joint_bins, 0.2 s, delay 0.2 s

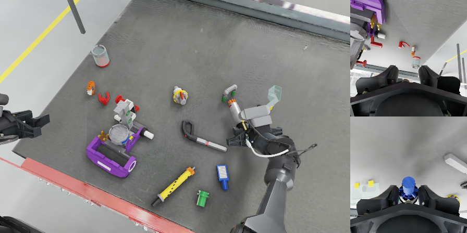R joints -9 122 -92 45 41 -73, 536 -278 57, 57 37 -74, -55 84 0, 30. L joints 4 59 -42 -7 28 -4, 308 266 183, 77 -6 -63, -6 98 -16, 36. Camera 131 -195 760, 46 17 -87, 35 -94 0

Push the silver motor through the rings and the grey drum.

131 115 142 130 135 117 0 126 139 117 127 136 111 105
